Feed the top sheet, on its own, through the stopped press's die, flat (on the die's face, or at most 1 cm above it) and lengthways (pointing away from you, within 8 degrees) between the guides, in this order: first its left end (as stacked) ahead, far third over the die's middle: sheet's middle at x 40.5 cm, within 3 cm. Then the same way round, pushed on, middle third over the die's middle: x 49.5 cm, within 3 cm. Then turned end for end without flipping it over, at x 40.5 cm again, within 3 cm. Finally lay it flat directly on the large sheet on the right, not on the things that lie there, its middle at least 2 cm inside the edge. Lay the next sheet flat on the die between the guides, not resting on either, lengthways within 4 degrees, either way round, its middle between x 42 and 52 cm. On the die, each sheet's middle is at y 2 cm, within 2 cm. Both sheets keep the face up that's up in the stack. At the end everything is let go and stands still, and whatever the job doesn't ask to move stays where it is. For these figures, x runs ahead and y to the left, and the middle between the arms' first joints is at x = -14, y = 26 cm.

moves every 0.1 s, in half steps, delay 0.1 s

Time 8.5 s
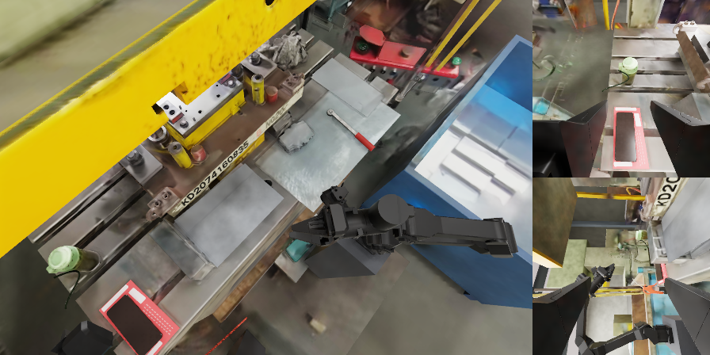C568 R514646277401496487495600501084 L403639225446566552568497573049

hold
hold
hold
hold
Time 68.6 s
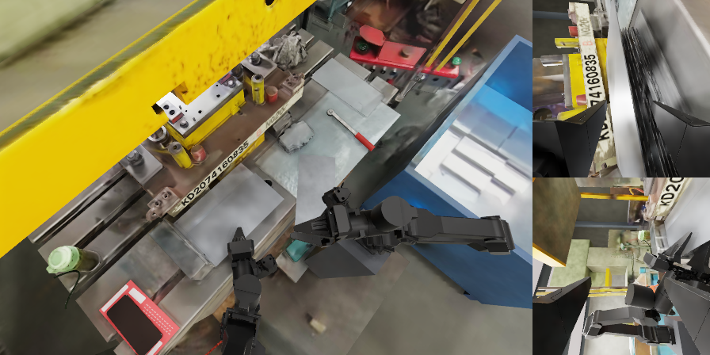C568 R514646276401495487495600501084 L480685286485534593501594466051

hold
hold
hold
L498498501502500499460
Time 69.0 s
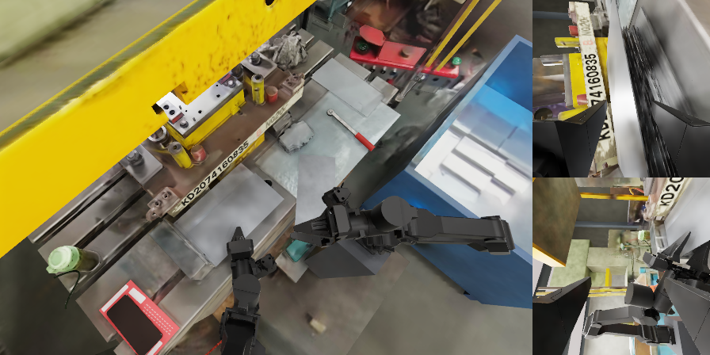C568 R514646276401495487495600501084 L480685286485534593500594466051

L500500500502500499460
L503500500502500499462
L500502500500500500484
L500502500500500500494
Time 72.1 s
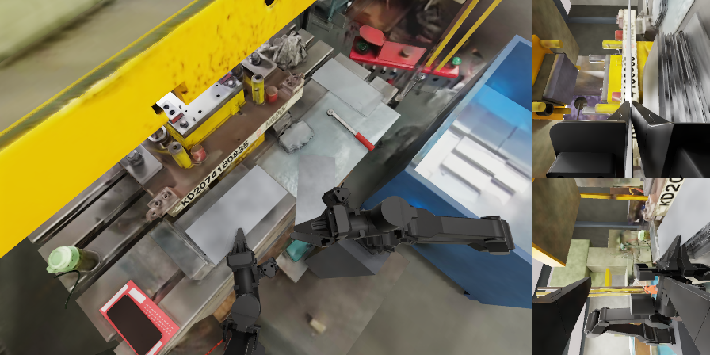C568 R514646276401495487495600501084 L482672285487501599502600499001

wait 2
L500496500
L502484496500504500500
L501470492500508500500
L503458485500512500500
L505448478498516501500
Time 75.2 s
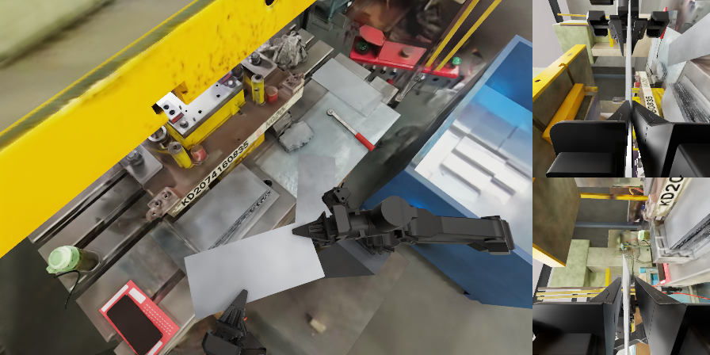C568 R514646276401495487495600501008 L489642249536501593501600499001

hold
hold
hold
hold
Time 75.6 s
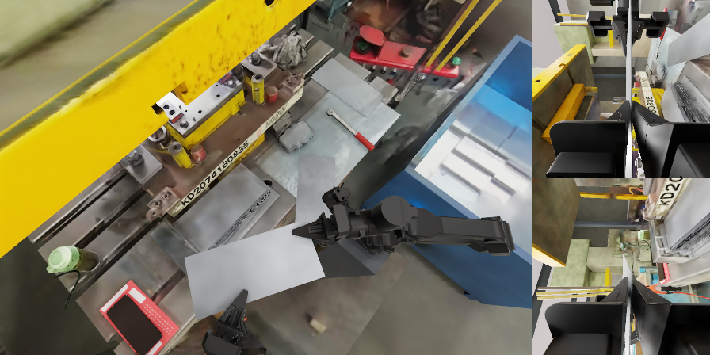C568 R514646276401495486495600501001 L489642249536501593501600499001

R502496499498500510500 L499502498498500501540
R503494500497500521500 L498502494498500501540
R503494500497500524500 L498500491500500500540
R504490502499500517500 L499506496500500500529
R503492500501500507500 L499506498498500501511
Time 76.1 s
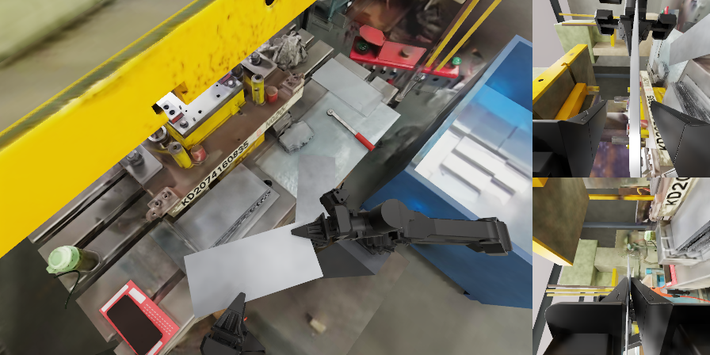C568 R514646276402486487486599500001 L489641248535500594501600500052

L500504500498502501505
L500504500
R502496499 L500506500
R502496499 L500506500
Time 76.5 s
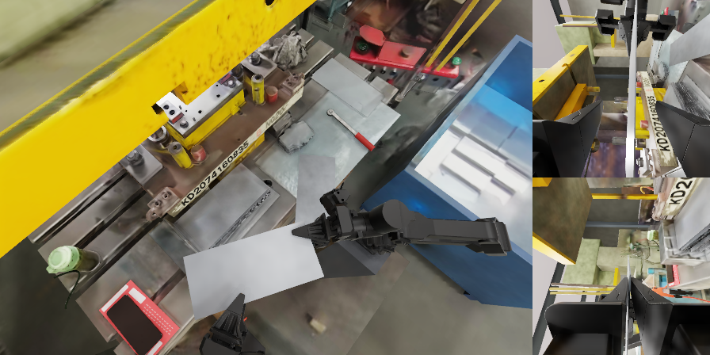C568 R514646276402485486484599500001 L489641248536499593501600500060

L501504502
hold
hold
hold
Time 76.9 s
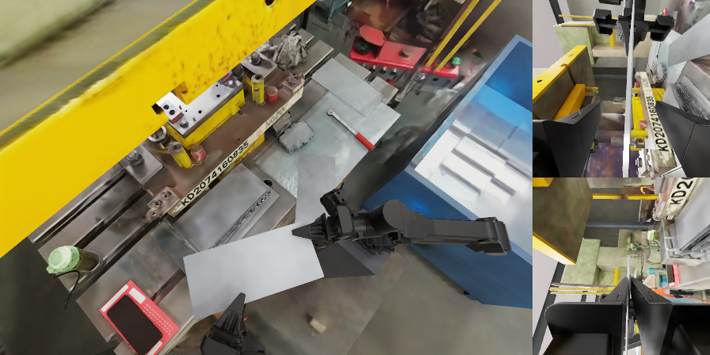C568 R514646276402484487484599500001 L489641248536500593501600499060

hold
R498496504
R490492516500508500500
R483486533498518501500
R475480548498526501500
R468480564500532500500
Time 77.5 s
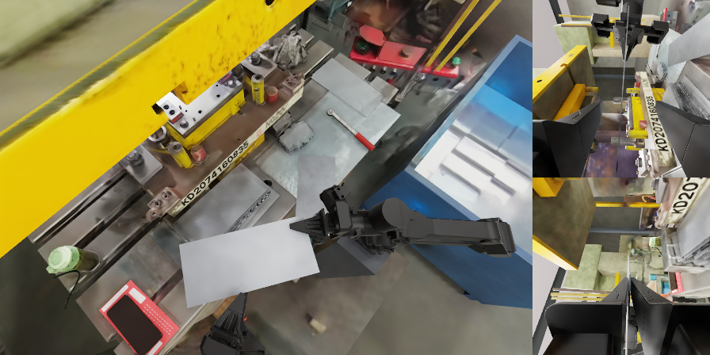C568 R511643282401484497483599501001 L489641248536500593501600499060

R464478578500536500500
R463476592498542501500
R464480602498546501500
R465486609501548502500
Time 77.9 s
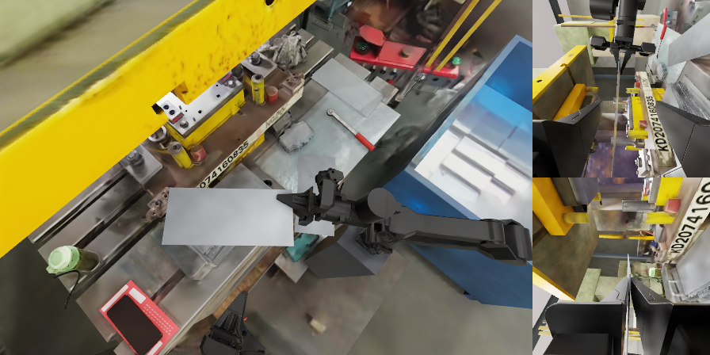C568 R505640297403484520484599505001 L489641248536500593501600499060

R469492614501550502500
R476498616498548501500
R484506614498548501500
R490514608498544501500
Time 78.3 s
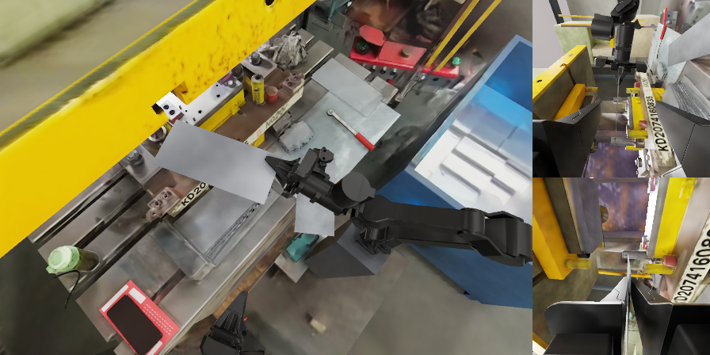C568 R499639320416483552487599510001 L489641248536500593501600499060

R496518596500540500500
R503522587500536500500
R505520570500530500500
R505518551499522498500
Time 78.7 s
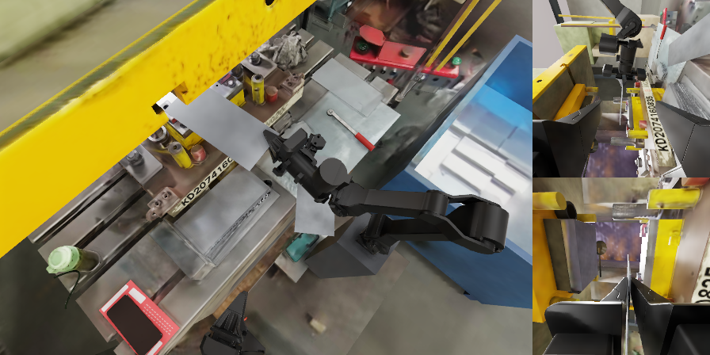C568 R499643338433483572490599514001 L489641248536500593501600499060

R505510530500512500500
R502506511
hold
hold
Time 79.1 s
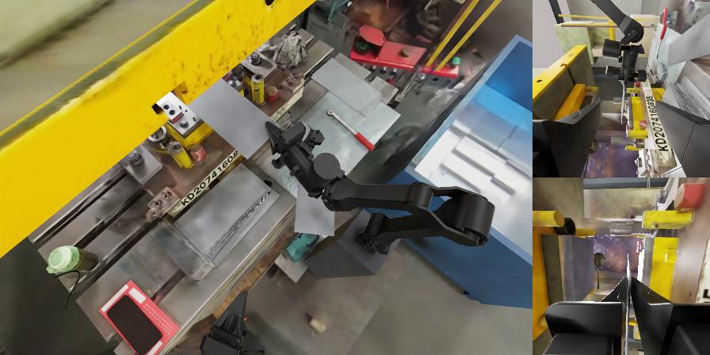C568 R500644344439483577491599515001 L489641248536500593501600499060

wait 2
R488504508496500498500
R461510531492500494499
R433518557488500492500
R421528573485500489499
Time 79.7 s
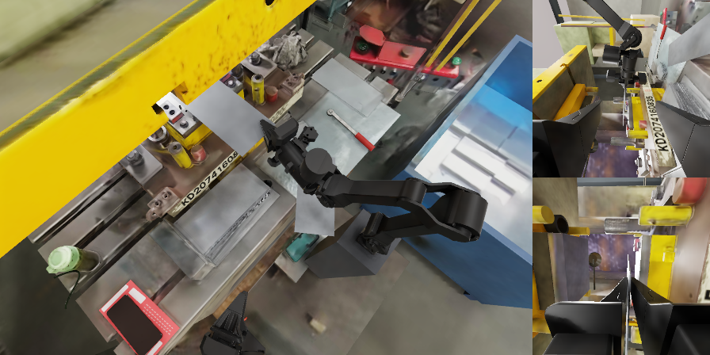C568 R495646348438488578494599511001 L489641248536500593501600499060

R428534570485500489500
R452528552489500494500
R480512523
R497504505
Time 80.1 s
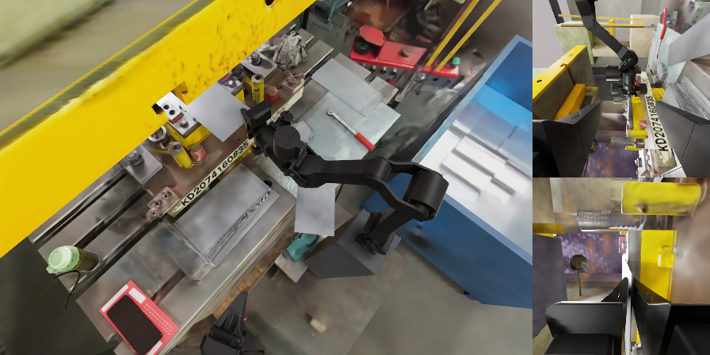C568 R483651360438497578499600502001 L489641248536500593501600499060

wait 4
R500504500
hold
hold
R502500499500500500540
R503500497500500500540
R503500497500500500540
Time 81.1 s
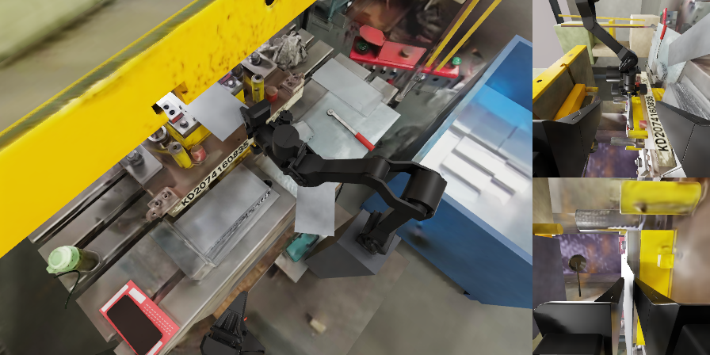C568 R483652360438498578499600502020 L489641248536500593501600499060

R500502497500500500519
hold
hold
hold
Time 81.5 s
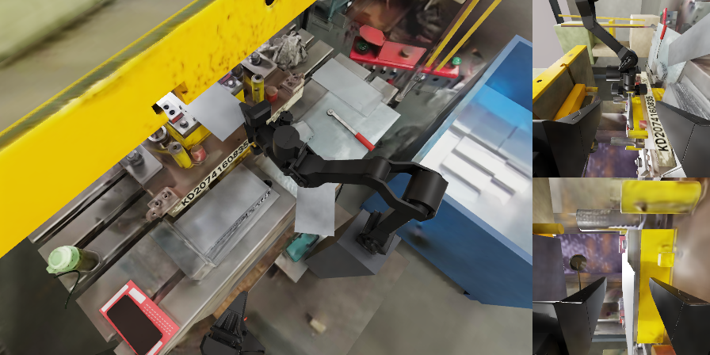C568 R484652359438498578499600502049 L489641248536500593501600499060

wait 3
R515498493
R546494471
R572494454
R564498461
R530500482
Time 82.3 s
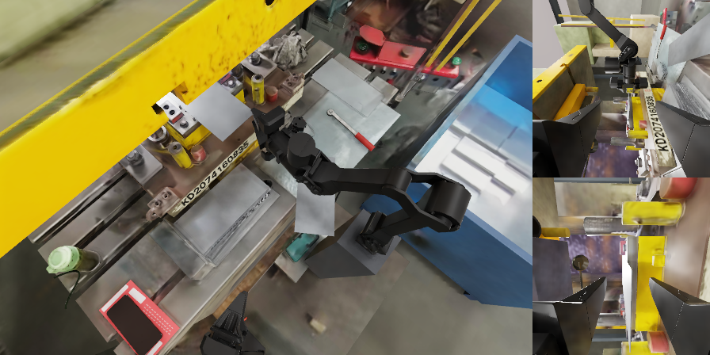C568 R494651352438498578499600502049 L489641248536500593501600499060

R507498496
hold
hold
hold
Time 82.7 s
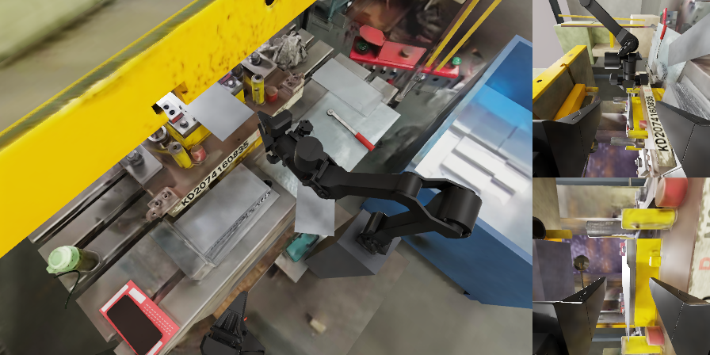C568 R495651352438498578499600502049 L489641248536500593501600499060

hold
hold
hold
hold
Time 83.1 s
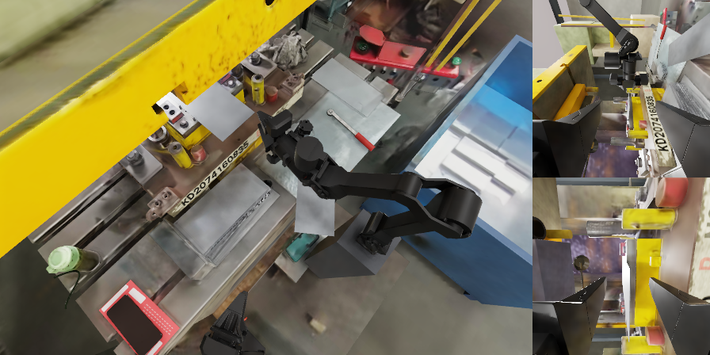C568 R495651352438498578499600502049 L489641248536500593501600499060

hold
hold
hold
hold
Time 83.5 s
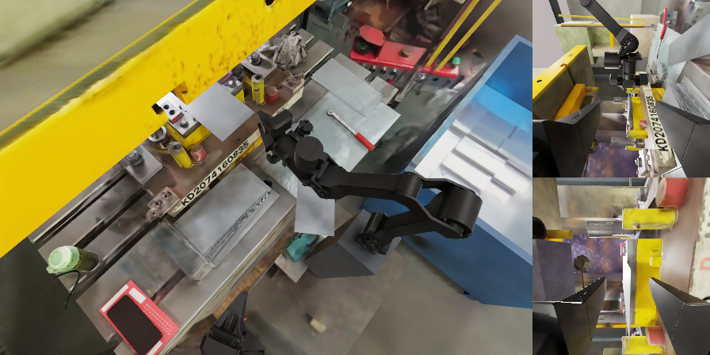C568 R495650352438497578499600502049 L489641248536500593501600499060

hold
hold
hold
hold
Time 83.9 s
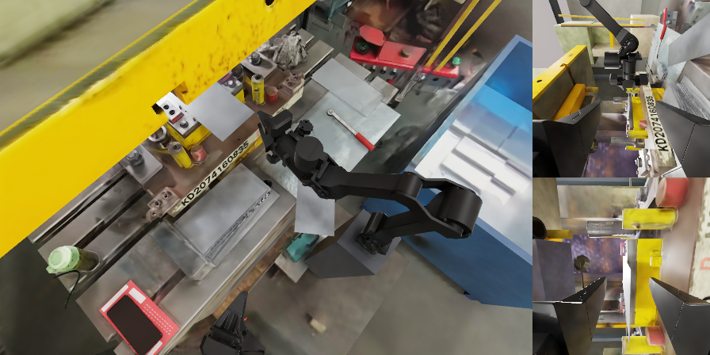C568 R495650352438497578499600502049 L489641248536500593501600499060

done
